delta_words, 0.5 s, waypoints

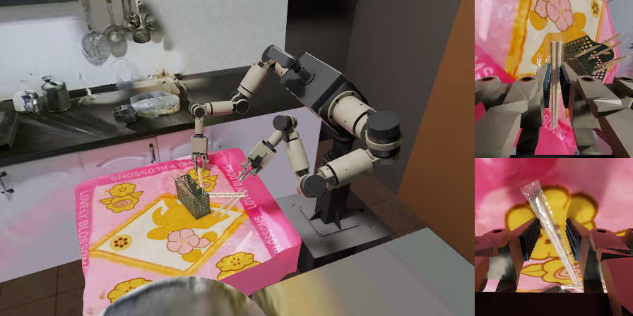R -200 1107 1513, -3 98 -22, 99 -1 -17, 31. L 19 908 1184, -60 80 -8, -78 -55 29, 10. Camera 1125, 0 56 83, 100 0 0

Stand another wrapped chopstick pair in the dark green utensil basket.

R right 26 down 1 away 3 tipaway 3 close 1 L left 119 up 75 near 6 tipnear 31 cw 26 tipleft 6 close 4
